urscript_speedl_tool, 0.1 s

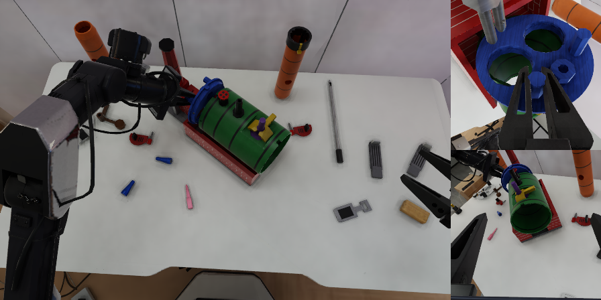R 317 449 158, -68 10 73, 69 41 59, 97. L -82 579 375, 69 68 26, 46 -68 57, 14. Camera 729, 0 92 39, 100 0 0

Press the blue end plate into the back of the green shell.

speedl(in_tool([0.000, 0.000, 0.000, 0.00, 0.00, 0.00]), a=5) # right
rq_move(1) # right
speedl(in_tool([0.011, -0.001, 0.038, -0.08, -0.07, 0.05]), a=5) # left
rq_move(255) # left
